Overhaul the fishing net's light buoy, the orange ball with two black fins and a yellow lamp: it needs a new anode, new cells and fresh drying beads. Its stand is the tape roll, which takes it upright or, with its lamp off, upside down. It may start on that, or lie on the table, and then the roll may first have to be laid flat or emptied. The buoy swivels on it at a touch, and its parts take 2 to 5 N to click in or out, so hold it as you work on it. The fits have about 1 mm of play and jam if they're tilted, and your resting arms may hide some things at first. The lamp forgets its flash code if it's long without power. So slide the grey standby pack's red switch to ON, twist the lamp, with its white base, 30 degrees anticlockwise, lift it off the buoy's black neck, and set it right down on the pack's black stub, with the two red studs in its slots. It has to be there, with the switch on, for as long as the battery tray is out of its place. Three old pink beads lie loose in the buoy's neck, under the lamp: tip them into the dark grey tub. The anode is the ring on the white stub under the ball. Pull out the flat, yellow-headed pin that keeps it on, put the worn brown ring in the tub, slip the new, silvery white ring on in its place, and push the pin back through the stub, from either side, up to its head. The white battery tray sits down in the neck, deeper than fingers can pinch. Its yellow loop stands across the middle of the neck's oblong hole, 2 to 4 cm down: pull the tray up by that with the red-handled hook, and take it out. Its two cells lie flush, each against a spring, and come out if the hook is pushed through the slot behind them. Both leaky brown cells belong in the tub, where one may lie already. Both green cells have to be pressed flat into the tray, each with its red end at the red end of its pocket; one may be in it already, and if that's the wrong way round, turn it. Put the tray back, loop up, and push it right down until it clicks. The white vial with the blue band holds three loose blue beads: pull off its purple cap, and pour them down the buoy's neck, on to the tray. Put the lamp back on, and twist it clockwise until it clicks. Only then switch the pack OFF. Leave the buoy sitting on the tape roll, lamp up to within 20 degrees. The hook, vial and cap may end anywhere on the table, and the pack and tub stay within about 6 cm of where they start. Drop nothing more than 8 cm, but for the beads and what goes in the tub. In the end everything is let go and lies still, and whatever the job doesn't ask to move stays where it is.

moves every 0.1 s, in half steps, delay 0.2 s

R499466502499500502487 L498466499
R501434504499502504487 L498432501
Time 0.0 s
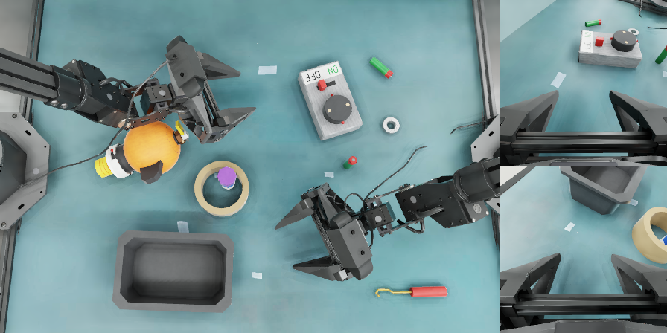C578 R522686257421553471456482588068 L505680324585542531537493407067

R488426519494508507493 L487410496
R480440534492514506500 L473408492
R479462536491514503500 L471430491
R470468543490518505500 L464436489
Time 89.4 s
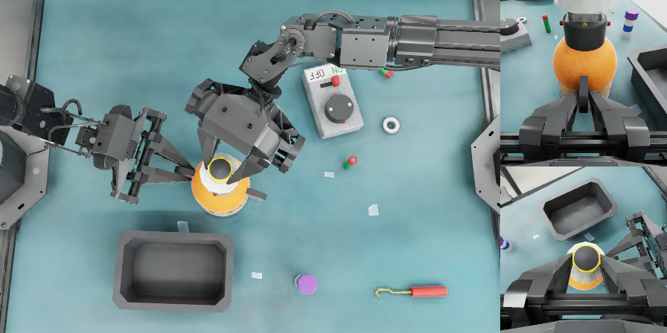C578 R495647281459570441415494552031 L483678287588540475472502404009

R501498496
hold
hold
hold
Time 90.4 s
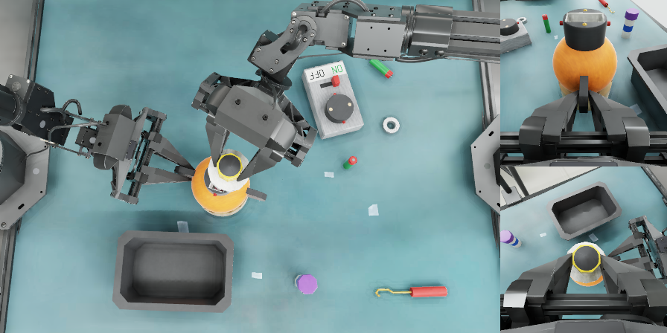C578 R501641284463570438411493545031 L483678287588540475472502404009

R558514542500486494490
R559512540499486496490
R564514544499484496490
R572514553500482494490
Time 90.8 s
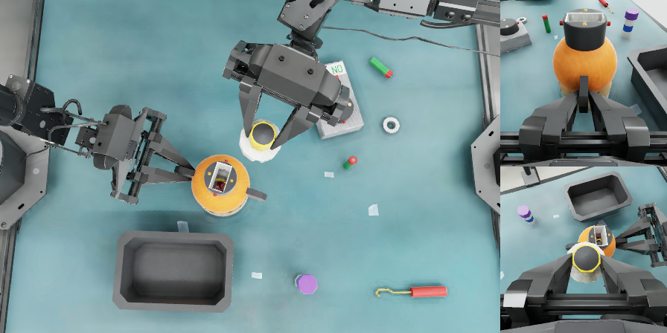C578 R511640292469570436407493536031 L483678287588540475472502404009

R557516546498488493490
R558520544498486493490
R565524542498482493490
R573526549498480493490
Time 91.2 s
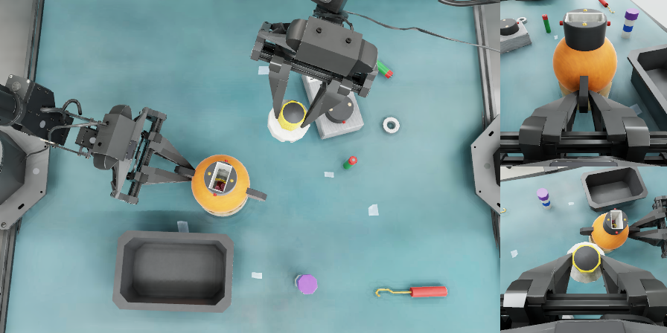C578 R521640300476571434404493527031 L483678287588540475472502404009

R553522539498488493490
R550534536498486493490
R556548535498482493490
R562554537498480493490
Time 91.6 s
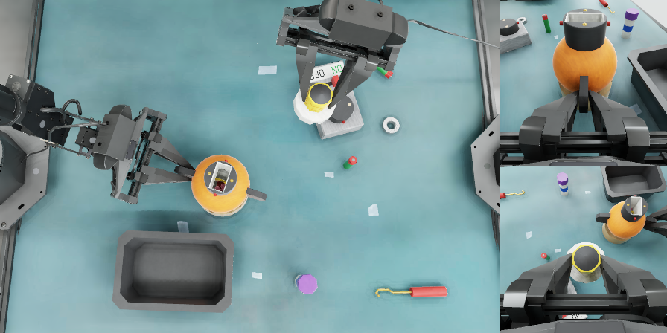C578 R531642307484572432402494517031 L483678287588540475472502404009

R558570538497480491490
R551586534495480488490
R545590526495482488490
R537574517495486490490
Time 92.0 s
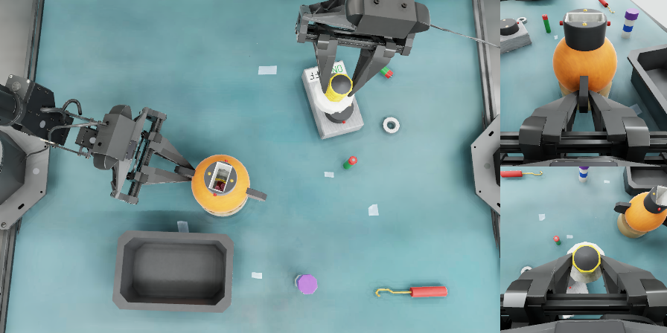C578 R539650313493573432400493503031 L483678287588540475472502404009

R528568512495490490490
R526564512495492490490
R522560509495494490490
R523552507494496492490
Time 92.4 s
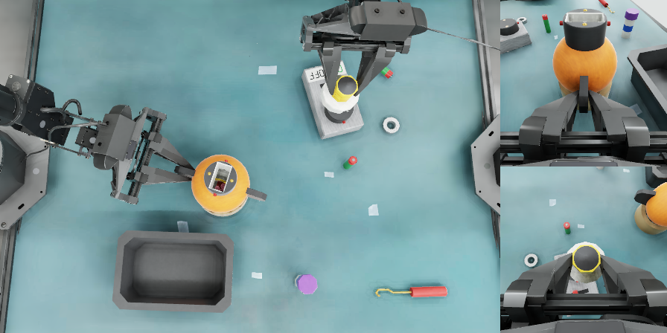C578 R543659315499573432400495496031 L483678287588540475472502404009

R520544504494496492490
R516540503496498493490
R515540500496500493490
R515542500494500492490
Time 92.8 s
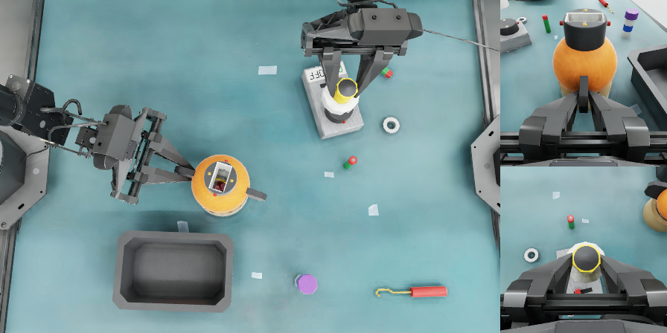C578 R544663317501573432400495494031 L483678287588540475472502404009

R515540498494500492490
R515540498494500492490
R515536498494500492490
R516530496494498492490
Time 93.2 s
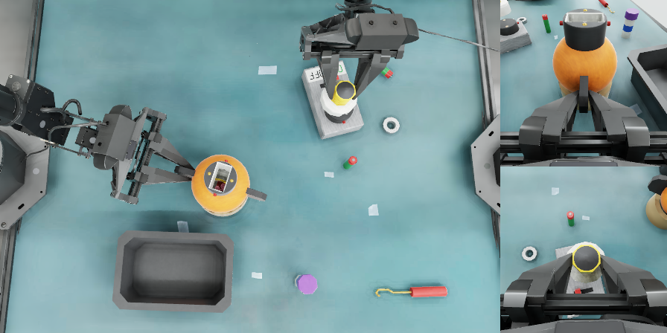C578 R544666317501573432400495494031 L483678287588540475472502404009

R517526499492500491490
R517524499494500492490
R515522498494500492490
R516522496494500492490
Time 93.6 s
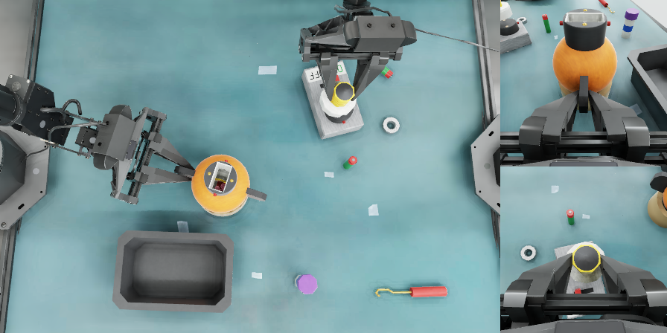C578 R544667317501573432400495494031 L483678287588540475472502404009

R516522496493500494490
R516520496494498492490
R513520498493500494490
R513520498494500492490
R513520498494500492490
R513520498493500494490
R513518498493500494490
R515520498494500492490
R514520496494500492490
R513520498493500494490
R513520498493498494490
R515520498494500492490
R513520498494500492490
R513520498494500492490
R513520498493500494490
R513520498494500492490
R515520498494500492490
R513520498493500494490
R513520498494500492490
R515520498494500492490
R518524497494500492490
R522526496494502492490
R524528495494504492490
R526528497493506494490
R526526497493506494490
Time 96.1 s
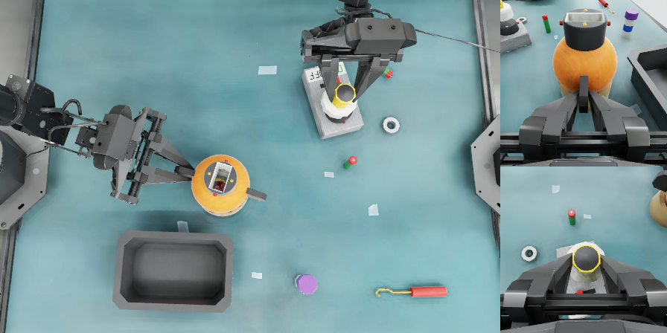C578 R545669316501573432400496495031 L483678287588540475472502404009

R526522497495506494490
R520516496495502496490
R516512496
R516510496495500496490
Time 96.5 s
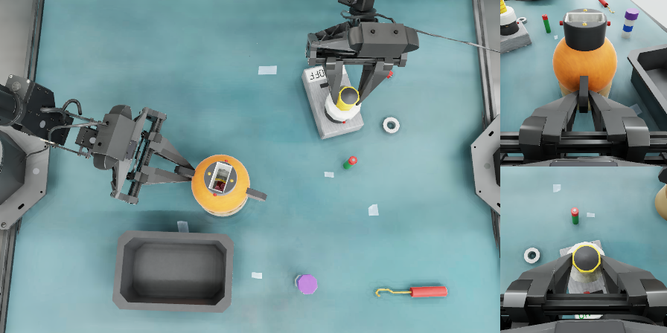C578 R547671316499573431400497498031 L483678287588540475472502404009

R514512496495500494490
R514512496495500494490
R513510498495500496490
R513510498
R513510498495502494490
R513512498495500494490
R513510498
R513510498
R513510498
R513512498
R513510498
R509510498
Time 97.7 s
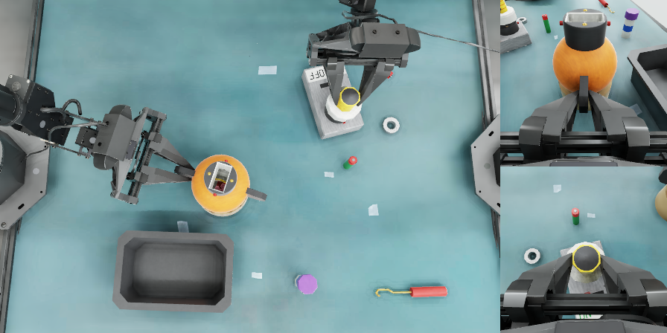C578 R547671316499572431400497498031 L483678287588540475472502404009

R507508498
R505508497
R505508497
R504508499
R504506499
R504508499
R502508499
R502508499
R502508499
R502508499
R498506499499502502490
R491504502503504505490
R491502503503504505490
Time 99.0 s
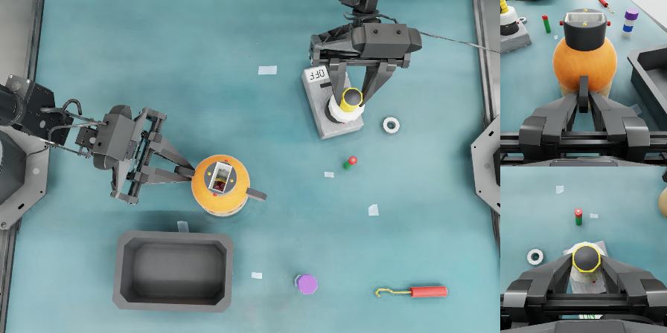C578 R548672316500572430400498498031 L483678287588540475472502404009

R493500502
R496496501
hold
hold
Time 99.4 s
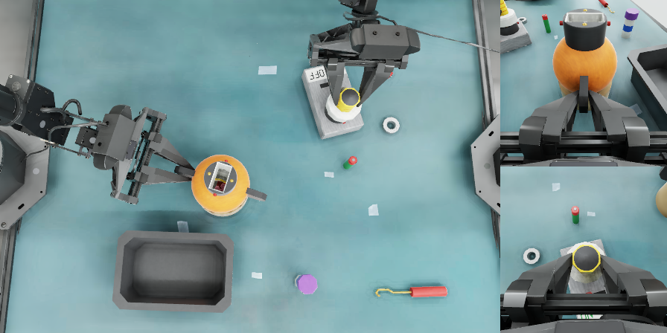C578 R547672316498572431400496499031 L483678287588540475472502404009

hold
R496500501
R494502500499504502490
R496506501
R498510499
R500514500
R502518501
R501520498
